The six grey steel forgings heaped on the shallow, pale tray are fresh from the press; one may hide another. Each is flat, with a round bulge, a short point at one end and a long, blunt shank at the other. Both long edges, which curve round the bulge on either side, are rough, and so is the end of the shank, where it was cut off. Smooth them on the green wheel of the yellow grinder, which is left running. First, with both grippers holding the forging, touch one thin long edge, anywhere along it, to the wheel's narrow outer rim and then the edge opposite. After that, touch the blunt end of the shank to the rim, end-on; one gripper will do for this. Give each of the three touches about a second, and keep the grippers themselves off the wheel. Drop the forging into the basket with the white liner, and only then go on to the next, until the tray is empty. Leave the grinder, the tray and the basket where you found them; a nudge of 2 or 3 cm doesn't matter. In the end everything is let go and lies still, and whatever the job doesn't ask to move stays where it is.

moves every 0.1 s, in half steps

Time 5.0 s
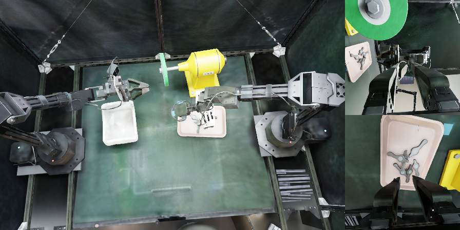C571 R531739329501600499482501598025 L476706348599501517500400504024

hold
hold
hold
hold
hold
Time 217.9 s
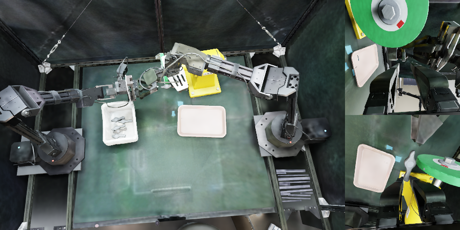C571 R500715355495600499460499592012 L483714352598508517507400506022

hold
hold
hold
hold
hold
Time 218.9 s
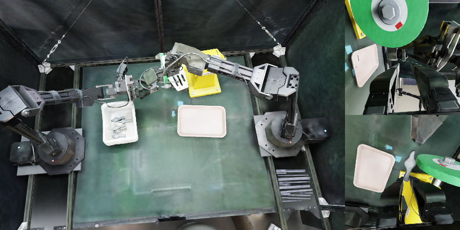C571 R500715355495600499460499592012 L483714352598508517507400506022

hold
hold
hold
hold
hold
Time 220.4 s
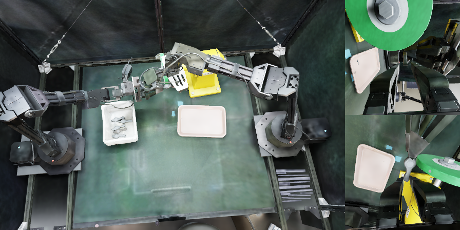C571 R500715355495600499460499592012 L489715352597510520510401503022

L506498505
L506498503502500498477
L502500502502500500477
L502500502500500500489
L502498500500500500492
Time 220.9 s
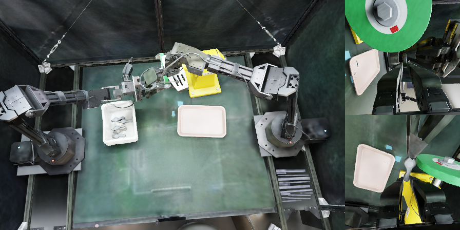C571 R500715355495600499460499592012 L490714353597510521509400502008

L500500500500502500493
L500500498500502500493
R498504504498502502490 L499500506498502502493
R497504510493504505490 L499502512493504505493
R497504508495504506490 L499502510493504505493
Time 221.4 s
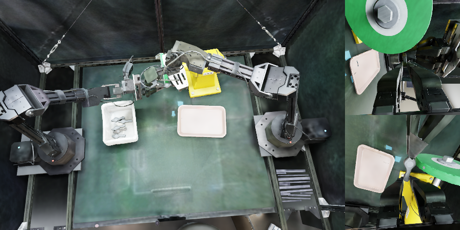C571 R500715356494600498461500592012 L490714354598511519510401503008

R497506508493504505490 L497504510495504506493
R497510510493504505490 L497506510493504505493
R497510506494502503490 L497506508495504506493
R497510508 L499508510
R497510508 L497510510
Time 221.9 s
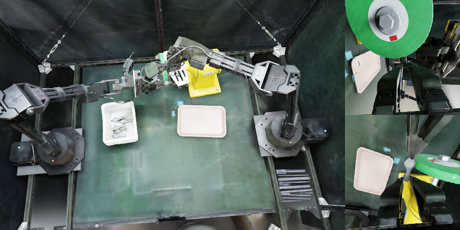C571 R500715359491599495464502593012 L489714356598514517513401507008

R497512508 L497510508
R495512506 L497512506
R496512504 L497510506
R493510505 L495510506
R494512503 L496510504
R494512503 L496510504
R493510505 L495510506
R493510505 L495510506
R496510504 L495510506
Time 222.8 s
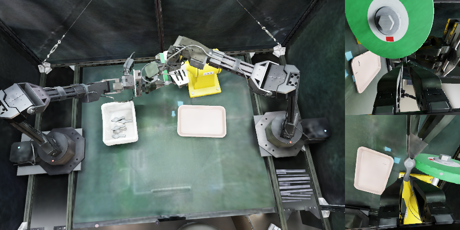C571 R500716359491599494463502593012 L490714356598514515513401506008

R493510505 L495510506
R493508505 L495510506
R493510505 L495510506
R493510505 L495510506
R497498494512500503490 L499498492510498505493
R498486482524500506490 L500486480520498506493
R496458496535500507490 L497456494533496507493
R495436508539500508490 L496434504537498507493
R491432529541500508490 L491430527539500508493
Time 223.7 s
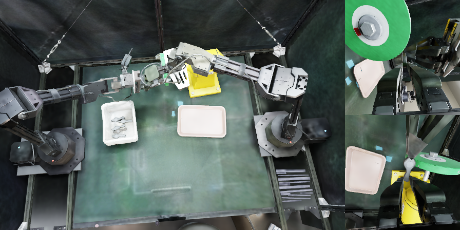C571 R500710359488599511463486592012 L489709357597515520517402490008

R489432549545500508490 L490432547543500508493
R487446557545500508490 L489444555546500506493
R489458553545500508490 L491456551546500506493
R490472545545500508490 L492470543546502506493
R491482537545500508490 L495480536545502508493
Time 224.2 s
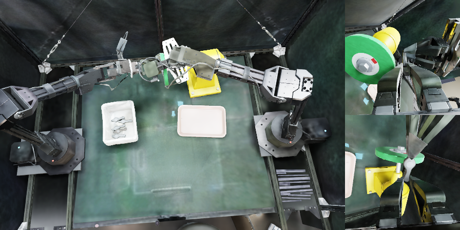C571 R497699372482587545465452580012 L487698368596513525523413456008

R493490530545500508490 L497488528543502508493
R496496526545500508490 L498494522543502508493
R496500520545498508490 L501498516543502508493
R496502518546498506490 L501498514544500506493
R496502518546498506490 L501500514542500506493
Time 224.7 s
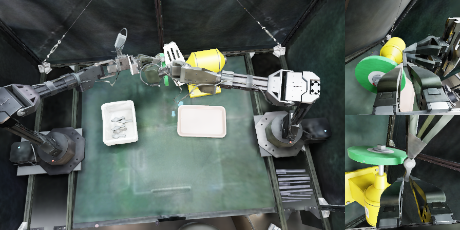C571 R496698378477567571470426560012 L486697374595510528528435429008

R497504516546498506490 L501502512542502506493
R497508514548498504490 L499504510542502506493
R497508512548498504490 L501508508542502506493
R499510508532498501490 L500506504526500504493
R497516508532498501490 L500514502524500504493
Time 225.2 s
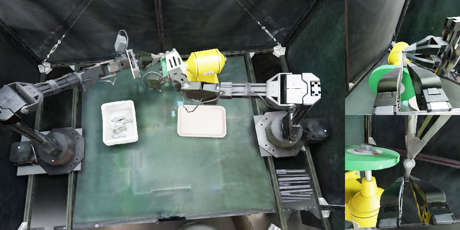C571 R496698380474544586475411538011 L486697376595505530529458414008

R497520508536498501490 L498520502528500507493
R496522504530498499490 L498520500522500506493
R496526500518498498490 L498522496510500503493
R496530500511498495490 L498526496
R496530500507498495490 L499524494
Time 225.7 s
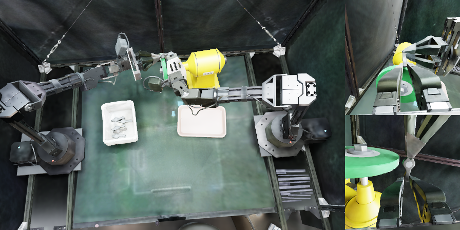C571 R496699382473529592477405523011 L486699378595503531530473409008

R496524496504498496490 L499518494
R496518496 L499516492
R496518496502498496490 L499514492
R496518496 L499512492
R496518496504498496490 L499512492
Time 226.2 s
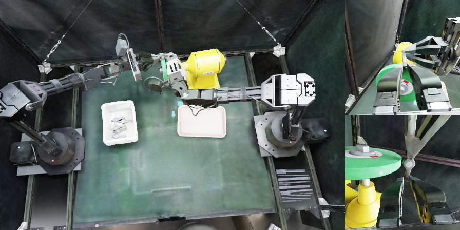C571 R496700382473529592477405523011 L486700377595503531531472409008

R498514498 L501508492
R498510498 L501506494
R498508498 L501504494
R500508498 L500504496
R500506498 L500504496
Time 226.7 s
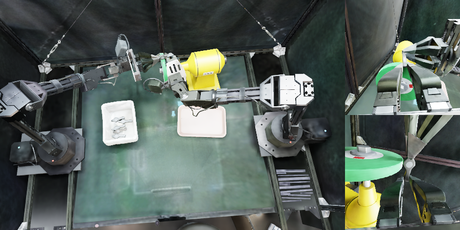C571 R496701382472527592477405520011 L486701377595503531531472409008

R500508498 L500502496
R500508498 L500502496
R500508498 L502504496
R502508500 L502502496
R500508500
R500508500
R500508500
R500508500
R500496500 L502490498
R500484502 L502478500
R500480502496500498514 L502474500
R502476504498500500514 L502472504
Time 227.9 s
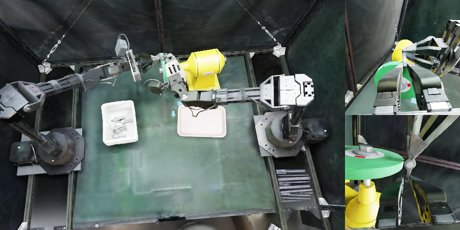C571 R495701381472528592473406521018 L486701376595506530530469410008

R507472487498502504511 L502470504
R515462471499502506500 L497470516506498497493
R525460446493502507500 L486464519501500508493
R536464431487502507500 L482458516496504522493
R533468443488504505500 L480456520500502522493
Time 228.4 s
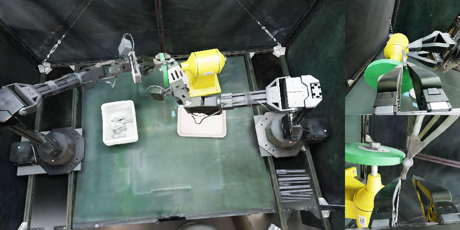C571 R498699372472532591472407525024 L487700371596517523527466410008

R541484446486504505500 L478452520506498521493
R551500446482504504500 L481450514508498523493
R557506443478504504500 L483448508508498525493
R557512443478504504500 L488448503510498525493
R559520447478506504500 L490448497512498527493
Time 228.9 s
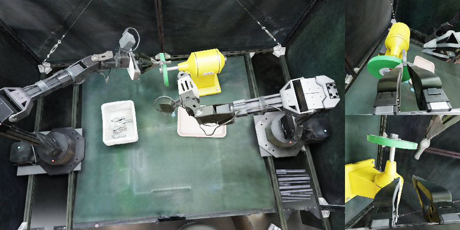C571 R508702359474544586471412537024 L485698369590538521534469411008

R561524451478506502500 L490450495512498527493
R561528453476506502500 L492450499512498527493
R561532453476506502500 L492452503512498527493
R560536455478506504500 L492456503512498527493
R560540457478506502500 L494458503510496525493
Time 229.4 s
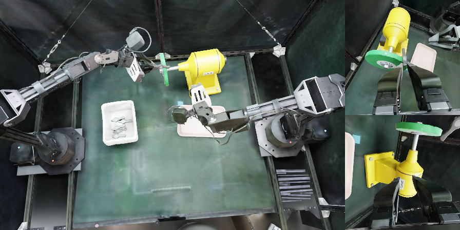C571 R520711349477557579471419551024 L484696363578559520540478411008

R560544461476506502500 L495458506510494525493
R555544465476506502500 L497462508508494525493
R555550469474506500500 L501468508509488531493
R555554469470506499500 L503474506509484535493
R540536480478506500500 L505472509510490523493
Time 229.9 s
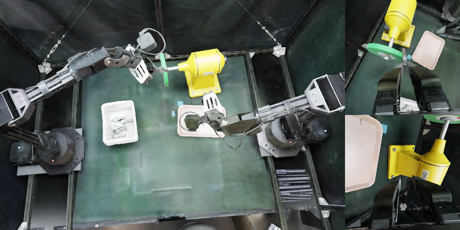C571 R532721341480571568471430565024 L485694359560576525549490414008

R532530485478508500500 L505474509512486523493
R534532485474508500500 L505474512512478527493
R534534485468508497500 L510478505515472530493
R531530491466510497500 L512478499517472530493
R525524492466510497500 L512480501522470526493
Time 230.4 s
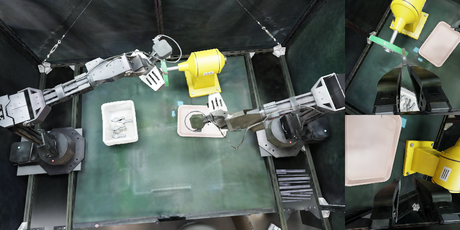C571 R538728338485583553472445578024 L487695356534586539563509423008

R521520494466510497500 L510482505524466524493
R517516493466510497500 L507484507526464520493
R515514493466512497500 L509486507526464518493
R511510493468512497500 L509486511529464515493
R505504492468510499500 L507486515529464511493
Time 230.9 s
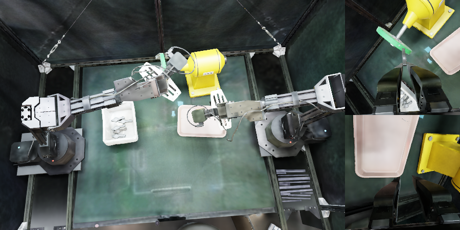C571 R543733336493594533473466590024 L490698353506581558576534445008

R503502492466510499500 L504484518528468507493
R501502492466512499500 L504484518524472504493
R501504494468512497500 L502480522520476500493
R501506492468512495500 L500480522516480497493
R501506492466510495500 L500478520514482495493
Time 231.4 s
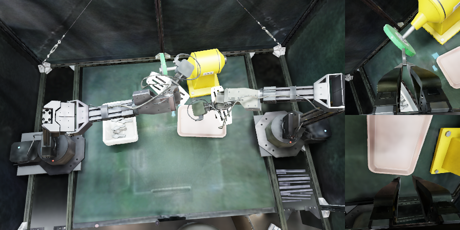C571 R545735334499599511477489597024 L492700352491572569582545463008

R501506492466512495500 L498480520512484495493
R496502496478510498500 L498478520509488495493
R492498499488506501500 L496476524507494495493
R488496499494502503500 L496478526505496494493
R488494499 L493482528503496494493
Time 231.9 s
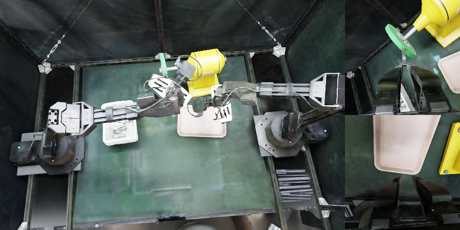C571 R546737333503600500480500598024 L492700352488569571583547468008

R488494501 L491488531503496494493
R488494503 L491486531503494494493
R492496503 L489488529502494496493
R496498502 L487488531502494496493
L487486531502494496493
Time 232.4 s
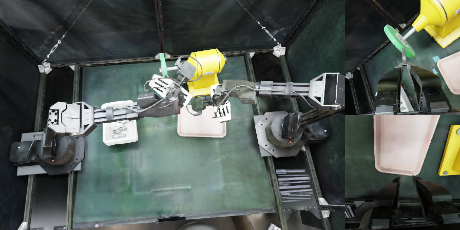C571 R545736334501600499481501598024 L493701353489569571583546468008

L487484531502494496493
L487484531502494496493
L487484529502496496493
L487484529502496496493
L487484527502494496493
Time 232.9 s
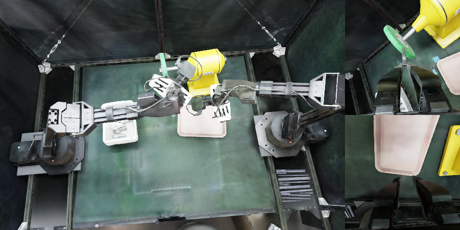C571 R545736334501600499481501598024 L493701353489569571583546468008

L487484527502494496493
L488486523
L490488519
L491492515
L491492515
